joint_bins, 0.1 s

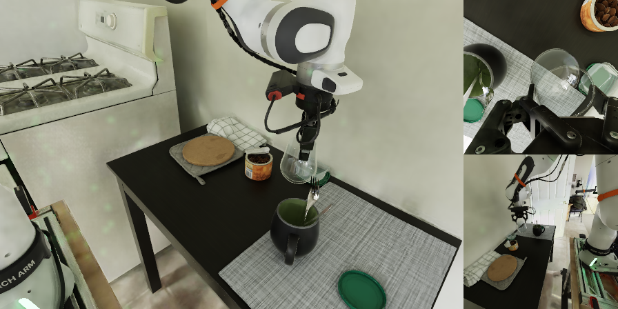R joints -7 19 -6 -112 2 132 41, 599 -135 172, 0 0 -100, 83 56 0, 75. Camera 99 -438 520, 55 63 -54, 75 -66 1

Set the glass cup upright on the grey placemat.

123 136 127 135 130 129 122 103
